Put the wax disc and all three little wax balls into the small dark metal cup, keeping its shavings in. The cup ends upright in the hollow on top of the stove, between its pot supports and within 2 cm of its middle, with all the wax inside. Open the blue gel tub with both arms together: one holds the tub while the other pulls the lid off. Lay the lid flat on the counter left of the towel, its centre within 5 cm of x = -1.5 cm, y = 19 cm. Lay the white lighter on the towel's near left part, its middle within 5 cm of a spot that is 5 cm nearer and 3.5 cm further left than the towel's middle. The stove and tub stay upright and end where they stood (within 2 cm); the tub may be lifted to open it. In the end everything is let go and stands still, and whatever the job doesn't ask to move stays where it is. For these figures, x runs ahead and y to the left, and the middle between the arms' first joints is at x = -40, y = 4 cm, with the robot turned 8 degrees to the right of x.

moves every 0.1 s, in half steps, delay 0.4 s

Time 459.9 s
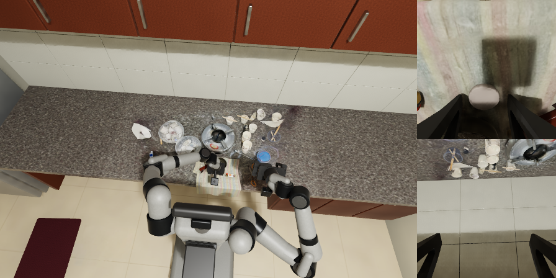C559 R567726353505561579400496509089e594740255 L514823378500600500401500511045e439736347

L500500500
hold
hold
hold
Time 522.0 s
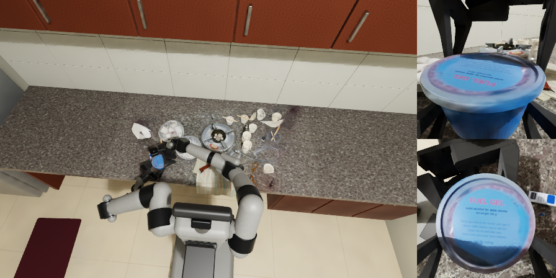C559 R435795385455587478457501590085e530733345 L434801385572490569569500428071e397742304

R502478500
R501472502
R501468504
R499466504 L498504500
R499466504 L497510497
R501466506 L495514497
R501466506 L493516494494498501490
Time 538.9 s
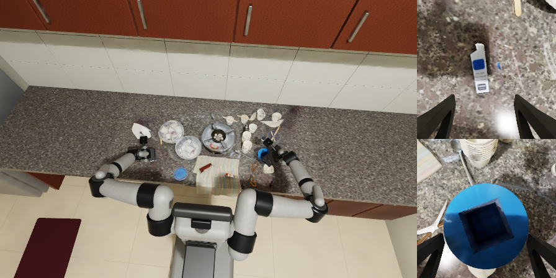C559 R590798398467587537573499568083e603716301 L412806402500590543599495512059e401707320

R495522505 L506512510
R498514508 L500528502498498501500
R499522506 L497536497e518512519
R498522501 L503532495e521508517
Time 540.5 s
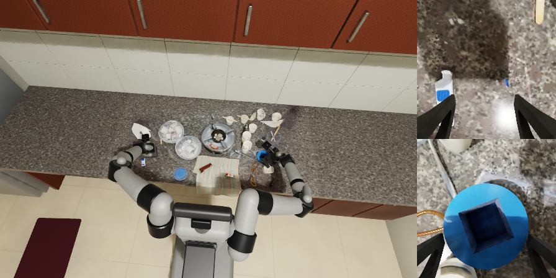C559 R593817404466587537573500568083e598731308 L411814405493594533598501520059e414707334

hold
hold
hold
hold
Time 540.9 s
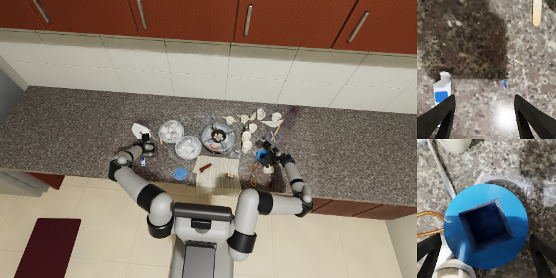C559 R593817404466587537573500568089e598731308 L411814406493594534598500520059e414707334

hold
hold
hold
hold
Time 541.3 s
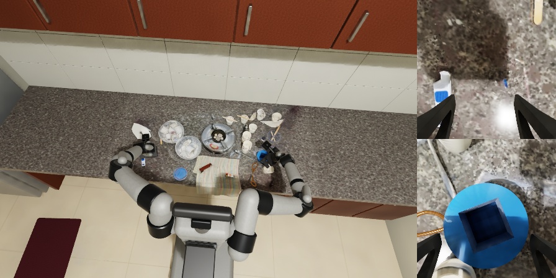C559 R593817404466587536573500569089e598731308 L411814406493594533598500520059e414707334

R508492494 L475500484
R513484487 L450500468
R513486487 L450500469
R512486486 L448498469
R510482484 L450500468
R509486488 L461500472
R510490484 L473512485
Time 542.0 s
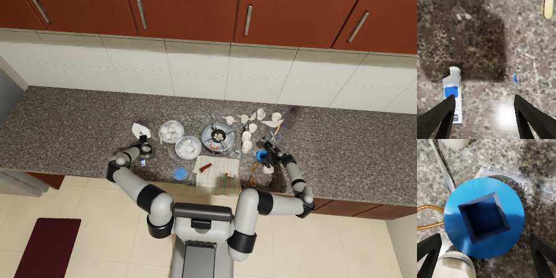C559 R595815402467587536572499569089e599729307 L406814403493594533598500520059e413706332

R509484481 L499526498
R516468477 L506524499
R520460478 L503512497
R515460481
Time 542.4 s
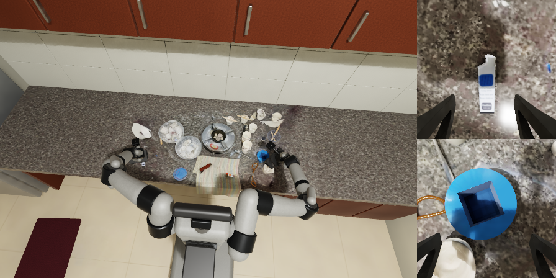C559 R597812400467587537573498569089e601726304 L398814398493594533598500520059e410705329

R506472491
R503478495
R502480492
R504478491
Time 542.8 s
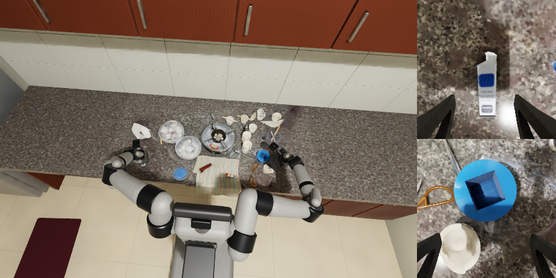C559 R600807396467587536573499569089e602721301 L398818397493594533598500520059e410706329

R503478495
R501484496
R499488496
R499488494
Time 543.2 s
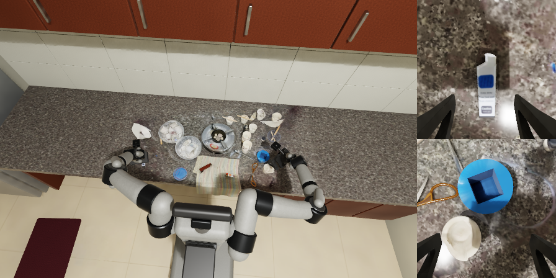C559 R602803395467587536573499569089e603717299 L398817398493594533598500520059e410706329

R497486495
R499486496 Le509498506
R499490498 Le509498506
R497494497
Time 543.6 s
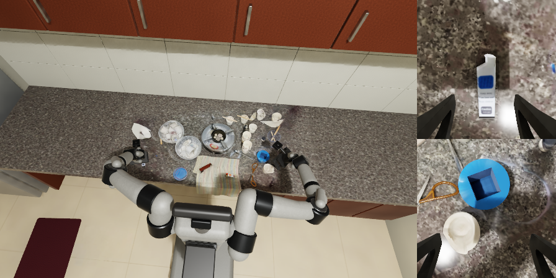C559 R603800394467587536573499569089e604715298 L398817398493594533598500520059e410706329

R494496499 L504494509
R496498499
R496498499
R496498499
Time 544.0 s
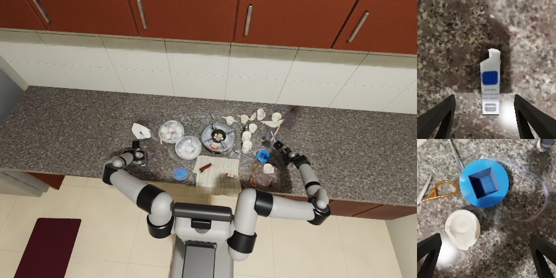C559 R603798393467587536573499569089e604713298 L398818397493594533598501519059e411706329

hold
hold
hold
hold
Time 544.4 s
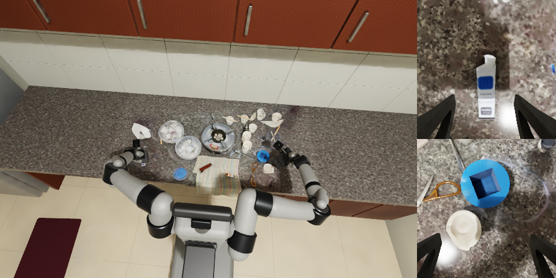C559 R603798393466587536573499569089e604713297 L398817398493594534598500520059e411706330

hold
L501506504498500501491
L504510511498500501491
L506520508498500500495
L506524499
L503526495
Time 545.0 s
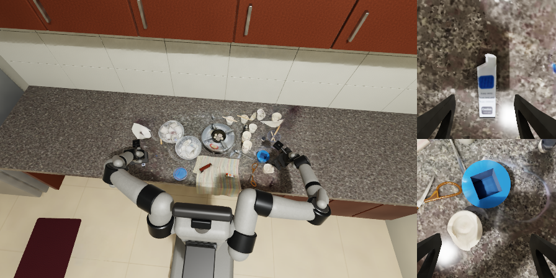C559 R603798393466587536573500569089e604713297 L398817398493594533598500520057e411706330

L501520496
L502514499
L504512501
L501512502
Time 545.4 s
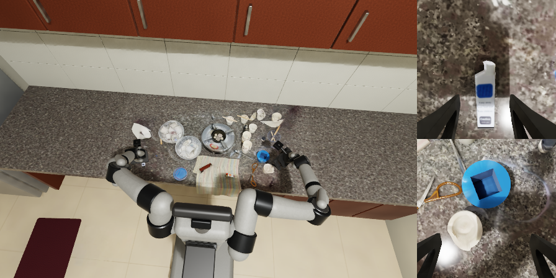C559 R603798393466587536573500569089e604713297 L398820399492594533598501520050e413709332

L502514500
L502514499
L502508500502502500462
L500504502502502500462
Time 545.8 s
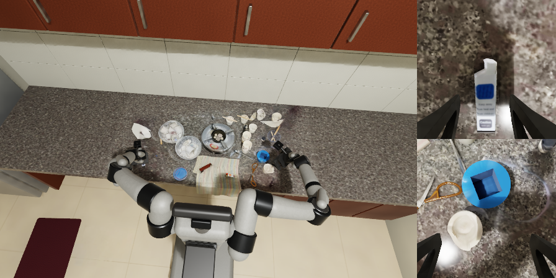C559 R603798393466587536573500569089e604713297 L398823399493594532598501520050e413710333

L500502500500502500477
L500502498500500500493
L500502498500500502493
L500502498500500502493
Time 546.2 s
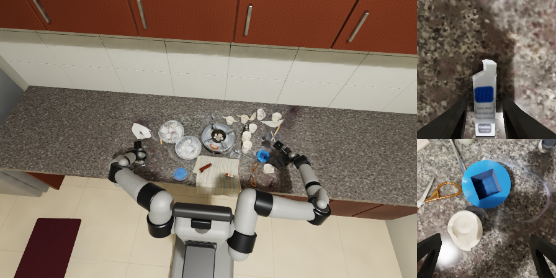C559 R603798393466587536573500569089e604713297 L398824399493594533598500520028e413712333

hold
hold
hold
hold
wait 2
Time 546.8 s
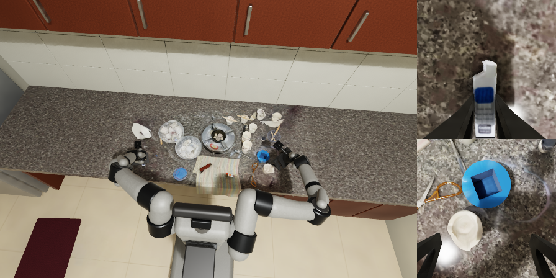C559 R603798393466587536573500569089e604713297 L398824399493594533598500520020e413712333

L505462497
L512424495500504500490
L534426496502510499490
L545452494502512500490
L554482482498512500490
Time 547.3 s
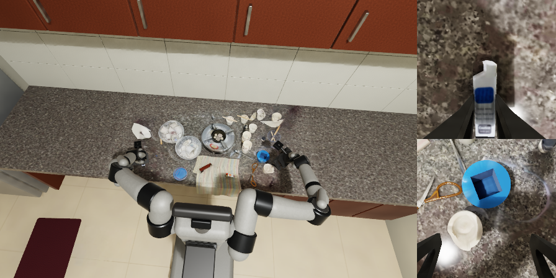C559 R603798393466587536573500569089e604713297 L399824399492594533598501519020e413711332

L561490484500514498490
L564486489504516501490
L565488485502518500490
L566490483500518500490
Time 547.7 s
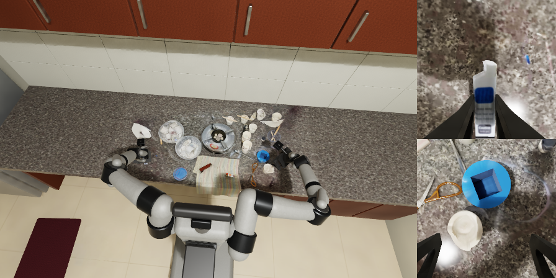C559 R603798393466587536573500569089e604713297 L407814396495594532599501512020e411702329

L565490485502518500490
L569490486502518500490
L574492485502518500490
L576490485502518499490e525482516
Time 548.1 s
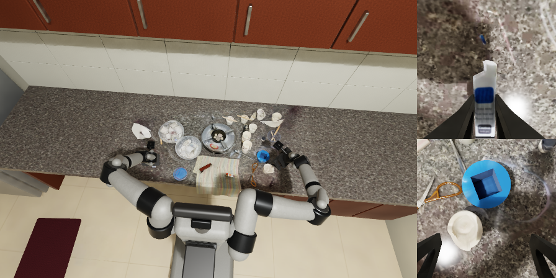C559 R603798393466587536573500569089e604713297 L421813392500595533600500501020e411700328

L574492483500518498490e529480517
L579490488500520498490
L584486493502520499490
L577490486502518500490
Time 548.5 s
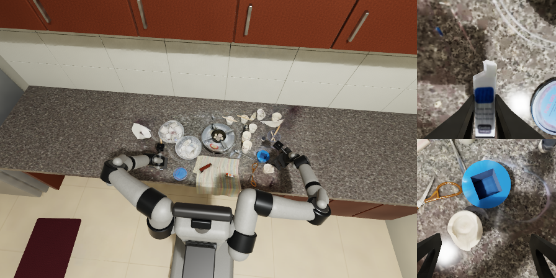C559 R603798393466587536573500569089e604713297 L434813388503594533599501489020e413698329

L574494483502520500490
L576494483500522500490
L577490488500520498490
L577492488500520498490
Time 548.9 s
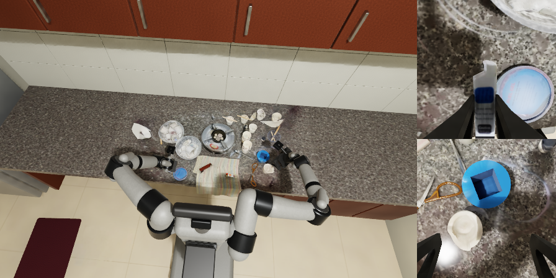C559 R603798393466587536573500569089e604713297 L448812384508594532597500476020e418696332

L574496485500522500490
L574496485500522500490
L574496485500524500490
L576498485500526500490
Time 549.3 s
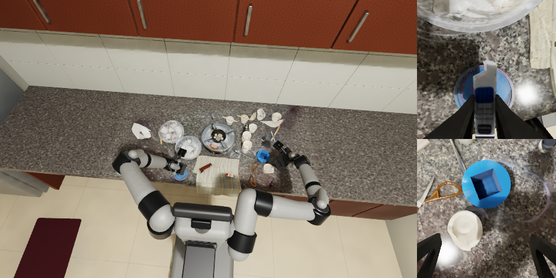C559 R603798393466587536573500569089e604713297 L463812381513594531593500462020e425694337

L572500484500526500490
L572500482500526500490
L576500483500526500490
L574500485500526502490
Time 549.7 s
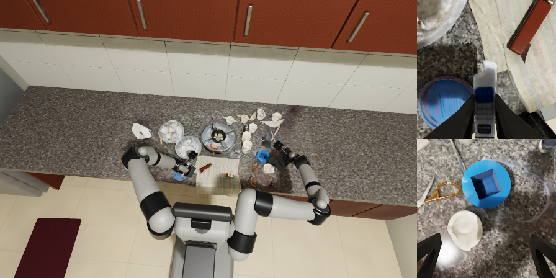C559 R603798393466587536573500569089e604713297 L477812377518594529586500449020e433694341

L572502484500528502490
L568502490502528500490
L569504488500526500490
L563512486498522500490e553508511
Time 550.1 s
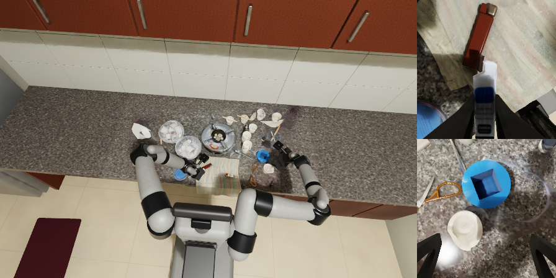C559 R603798393466587536573500569089e604713297 L492812374523594525575499434020e440695344

L552518488498518500490e549510510
L539518491500516502490
L521522497500508500490
L507526498
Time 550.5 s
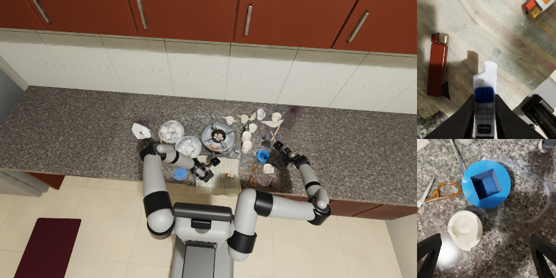C559 R603798393466587536573500569089e604713297 L505813371526594522562500422020e448697347

L497526497
L500518500
L504514501
L501512502
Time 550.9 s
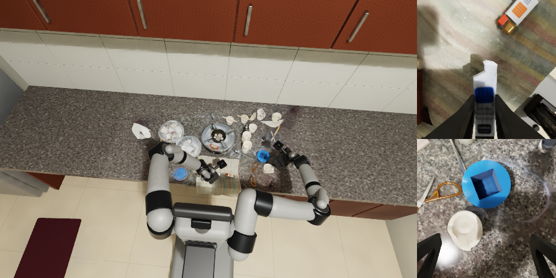C559 R603798393466587536573500569089e604713297 L512816370528594520556501417020e455700348

L500512502
L500510502
L500510502
L500510502
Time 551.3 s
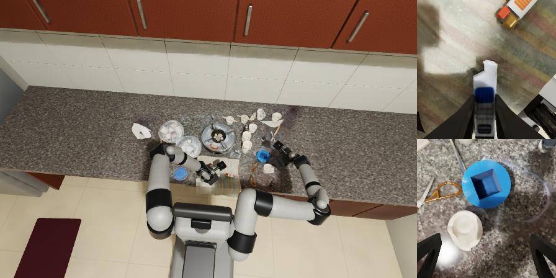C559 R603798393466587536573500569089e604713297 L512820369528594519556500417020e455703349

L499506504500502500517
L500504502500502500517
L500502502500502500513
hold
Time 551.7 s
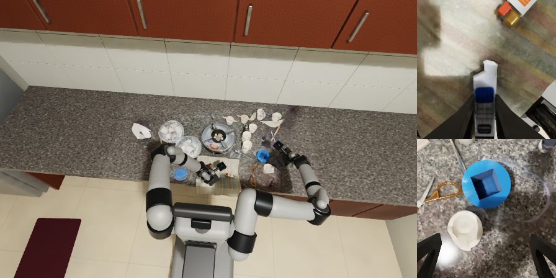C559 R603798393466587536573500569089e604713297 L512822369528594519556500417020e456705349

hold
hold
hold
hold
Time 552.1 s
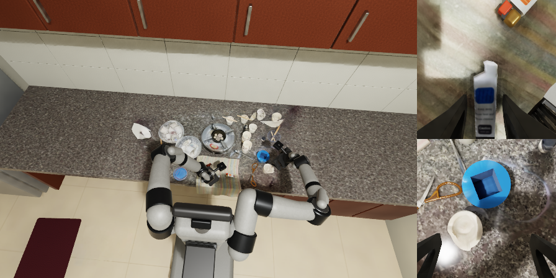C559 R603798393466587536573500569089e604713297 L512823369528594519555500417036e456706349

hold
hold
hold
L500478500
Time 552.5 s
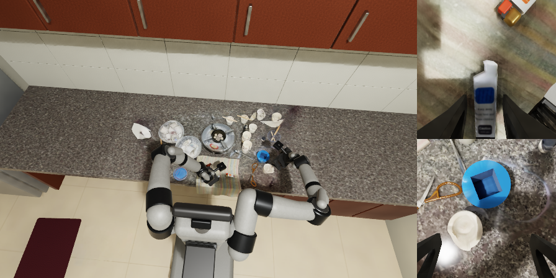C559 R603798393466587536573500569089e604713297 L512823369528594519555500416036e456705349

L500460500
L499434494500500500524
L498420493498498501525
L498410493500498502513
L498406493
L493442494
L493478502
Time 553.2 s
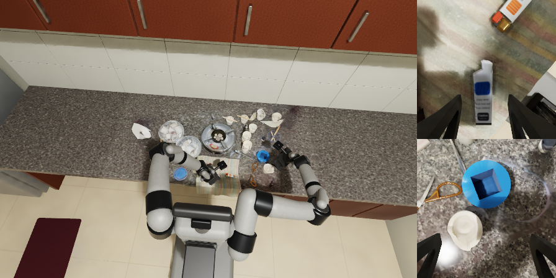C559 R603798393466587536573500569089e604713297 L513814369529594519554500416053e455698348

L497498497
L497500497
L495500497
L497500495
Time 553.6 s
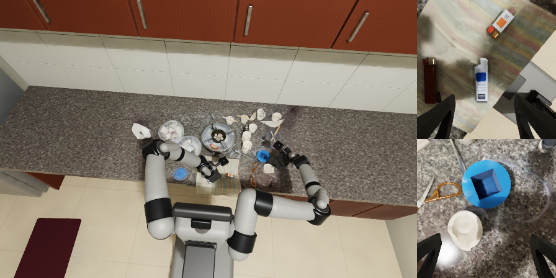C559 R603798393466587536573500569089e604713297 L513800368529594520554501416060e453687344

hold
hold
hold
hold
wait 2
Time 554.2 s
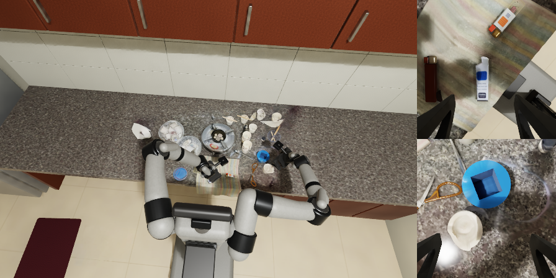C559 R603798393466587536573500569089e604713297 L513800368528594519554501416060e453687344

hold
hold
hold
hold
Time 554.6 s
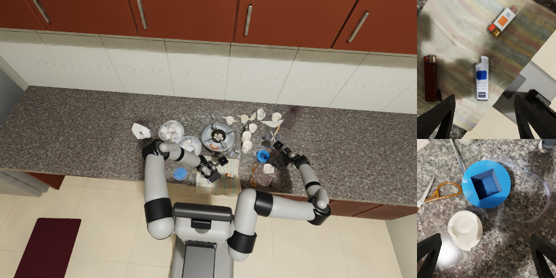C559 R603798393466587536573500569089e604713297 L512800368528594519555501416060e452687344

hold
hold
hold
hold
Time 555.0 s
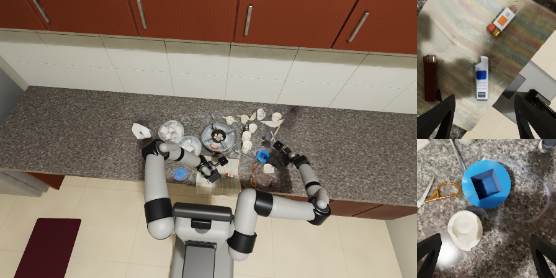C559 R603798393466587536573500569089e604713297 L512800368528594519554501416060e452687344

hold
hold
hold
hold
